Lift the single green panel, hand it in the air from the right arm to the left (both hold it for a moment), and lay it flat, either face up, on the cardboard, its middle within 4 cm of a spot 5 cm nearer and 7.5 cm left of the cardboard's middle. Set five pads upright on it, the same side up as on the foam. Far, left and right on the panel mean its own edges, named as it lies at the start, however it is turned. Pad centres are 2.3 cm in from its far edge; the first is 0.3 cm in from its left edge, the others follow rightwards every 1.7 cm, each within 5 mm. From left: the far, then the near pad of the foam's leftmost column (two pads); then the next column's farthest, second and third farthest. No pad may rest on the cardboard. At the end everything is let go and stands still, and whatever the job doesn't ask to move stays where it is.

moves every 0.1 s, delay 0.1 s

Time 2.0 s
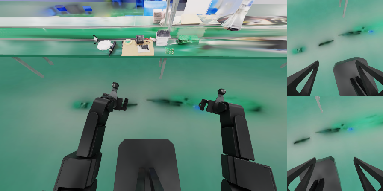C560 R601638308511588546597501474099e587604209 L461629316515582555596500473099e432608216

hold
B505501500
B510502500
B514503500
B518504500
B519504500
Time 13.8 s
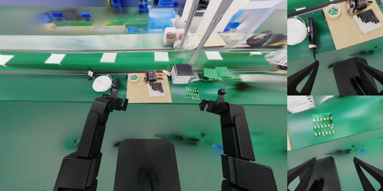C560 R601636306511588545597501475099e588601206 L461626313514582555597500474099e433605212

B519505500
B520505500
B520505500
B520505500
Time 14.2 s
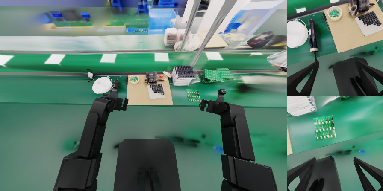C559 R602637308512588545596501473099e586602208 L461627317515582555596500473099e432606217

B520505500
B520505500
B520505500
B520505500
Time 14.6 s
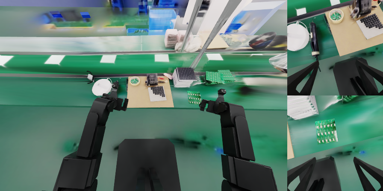C560 R604638307512588545596501474099e589603207 L463629315515582555596500473099e434608215

B520505500
B520505500
B520505500
B520505500
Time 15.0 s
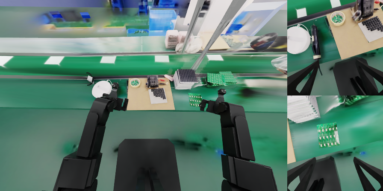C560 R605635308511588545597501474099e591600208 L465626315515582555597500474099e436605214

B520505500
B520505500
B520504500
B520504500
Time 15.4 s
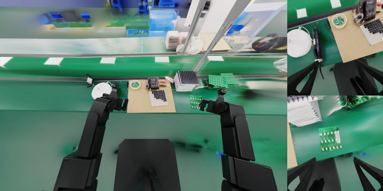C560 R604635306512588545597501474099e590600207 L463625314515582555596500474099e435604214

B520505500
B520505500
B520505500
B520505500
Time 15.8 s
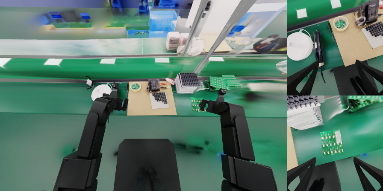C560 R601636309511588545597501474099e587601209 L461626316515582555597500474099e433605215

B520505500
B520505500
B520505500
B520505500
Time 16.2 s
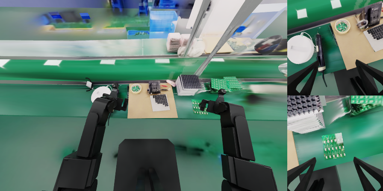C560 R602636309512588545596501474099e587601210 L461626317515582555596500473099e433605217

B515504500
B510503500
B505502500
hold
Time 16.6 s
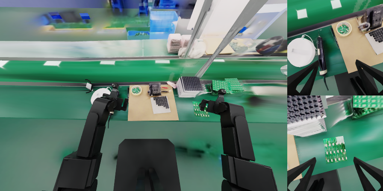C560 R602633308510588545597501476099e590598208 L461623312513582555597500476099e435602211

hold
hold
R500508499500497500500
R500516498500495500500
R504528493499493500500
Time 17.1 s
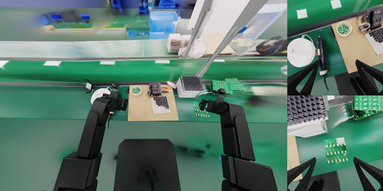C560 R601633309509587548598501479099e590598207 L461623312513582555597500476099e435602211

R505538488497491501500
R505537485495493500500
R504530488496495500500
R500521498497497501500
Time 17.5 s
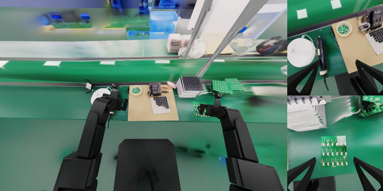C560 R604642308505587549599501488099e594596206 L461623312513582555597500476099e435602211

R500517504497499501500
R498512508
R497507511
R498505508
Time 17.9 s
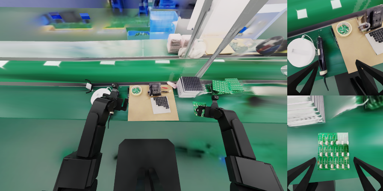C560 R604649308503588547599502490099e595595207 L461623312513582555597500476099e435602211

R498506505
R497504504
R497502504
R497501503
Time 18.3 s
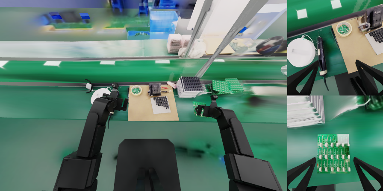C560 R604650309503588546599502490099e595596209 L461623312513582555597500476099e435602211

R497501503
R497501503
R498501502
hold
hold
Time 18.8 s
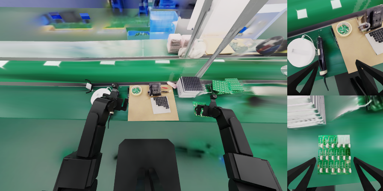C560 R603650309503588546600501491099e595596210 L461623312513582555597500476099e435602211

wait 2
R502502502
R503504503
R504504503
R503505501
R502505502
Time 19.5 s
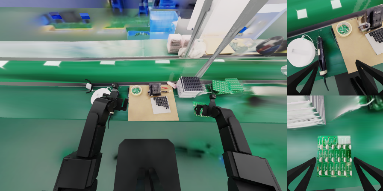C560 R603651310503588547600502491099e595596211 L461623312513582555597500476099e435602211

R501504500
R501503500
hold
hold
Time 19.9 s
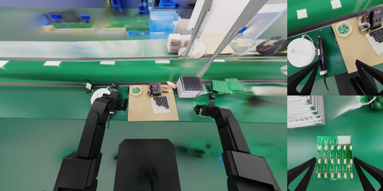C560 R603653311503588547600502491099e595596212 L461623312513582555597500476099e435602211

hold
hold
R501500499500500499476
R501500499500500499476
R501501498499501500487
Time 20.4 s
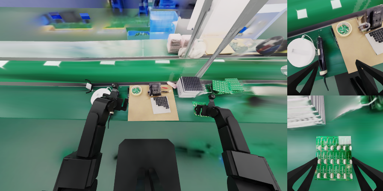C560 R603653311503588547600501491089e595596212 L461623312513582555597500476099e435602211

R501501498499501500487
R501500499500501500487
R502494498 L507499502498500494500
R504488497 L515498504496500487500
R497476498501499503490 L527495507493499480500
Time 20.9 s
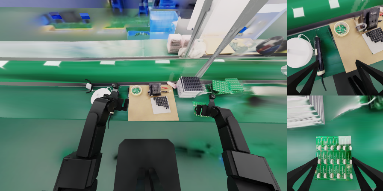C560 R603652311503589546600501491088e595596212 L464623311520583553597493475099e436602212

R492463501502499506490 L536494509491499473500
R471461500504499517490 L541494510491500471500
R451464498505499528490 L538497509489499471500e515503517
R443468496503499531490 L539497508488499470500e510502517
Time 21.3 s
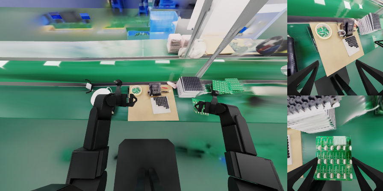C560 R597642311489588546598516492088e595596211 L477620313548576544588459476099e442604216

R438471496503498532490 L539498507489501472500
R440472498504499532490 L544498506489502471500
R441474498504500533490 L546498507488501470500e516502515
R439478497503499534490e479505494 L540498509488500471500e508500516
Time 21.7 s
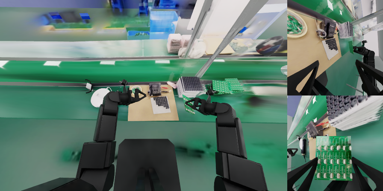C560 R569629309443568547575566496088e584600209 L496616315582547533553417487099e449605221

R439481496503499534490e482503494 L539501505489503474500
R437489491501496532490 L531503505490501479500
R432492491500497535490 L529501504492500483500e507500511
R436494492500497532490e473504496 L521499503496500491500e493499510
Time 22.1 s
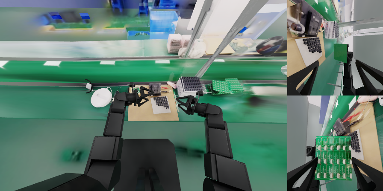C560 R545620309417530548534594501088e575602208 L510614317594518528519402499099e454605225

R449495493500498526490e487501497 L515507499499503502500
R471501491499497514490 L509505500
R484503493498499508490 L509503502
R490500496499500505490e507499497 L508501502e489499508
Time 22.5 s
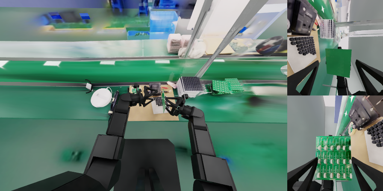C560 R528617308411503545505600501088e568604208 L516615317595514527515401501099e454605227

R494500496e513498497 L506500502e486498509
R499504493 L501502500501502502500
R503503495 L496502503
R501501496 L497502503
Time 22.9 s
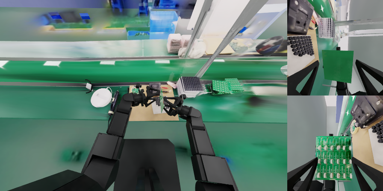C560 R525617308410500545500600501088e570603209 L519615317595514527514401501099e452605228

R500501495 L497502503
R500500497 L497502502
L497502502
L498501502
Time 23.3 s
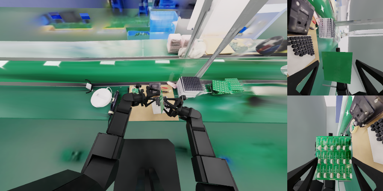C560 R525617306411500545500600500088e570603208 L519615317595514527515401501099e451605229

hold
hold
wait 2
L508498500499500497500
L515496501499500495500
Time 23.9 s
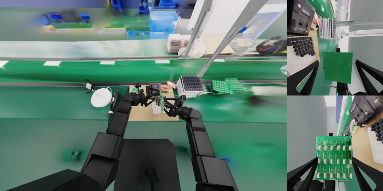C560 R526617307411500545500600500088e570603208 L518615317595514527515401501099e451605229

L517495501499500495500
L519495500499501496500e502499507
L519496499500501497500e498499508
L516500496
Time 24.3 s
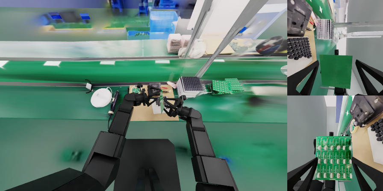C560 R526617307411500545500600500088e570603208 L523614318596510528510400502099e452605230

L505505498
L503506498
L503505499499500499500e492499505
L502503499500500498500e490498506
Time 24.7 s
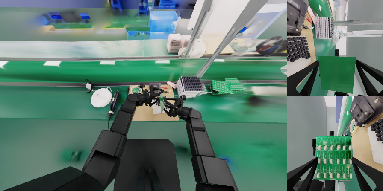C560 R526617307411500545500600500088e570603208 L525615318596509528509400502099e452605232

L502503497501502497500
L505501498499501494500
L507502499498501494500
L507500500499500493500
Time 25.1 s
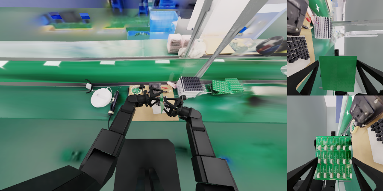C560 R526617307411500545500600500088e570603208 L525616318596504527504400501099e449604233

L508499500499500493500e501499505
L509499498498500493500e501499505
L508500497500502497500
L505500498
